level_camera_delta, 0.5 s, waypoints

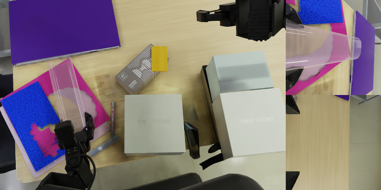R 228 628 492, -13 75 65, 98 -1 21, 108. L -244 856 210, -27 57 78, 94 0 33, 81. Camera 880, 0 94 33, 100 0 0

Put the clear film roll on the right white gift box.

R500500500499500500500 L501480500499501499492
